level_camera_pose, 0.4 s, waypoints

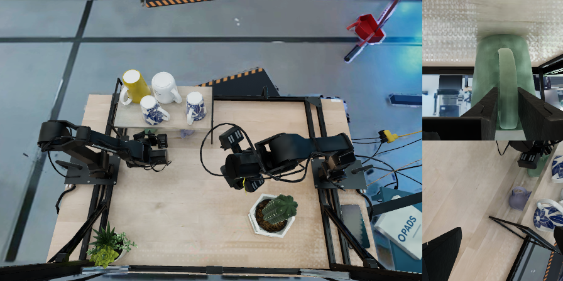R 58 717 253, -47 81 35, -45 -56 69, 80. L -272 963 458, -5 51 86, -100 -1 -5, 15. Camera 1037, 0 92 40, 100 0 0
R514679313453581535455444569080 L432741364495551586400499495015

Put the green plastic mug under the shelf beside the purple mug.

R514679313454581535455444569080 L432740362494551586400500494034
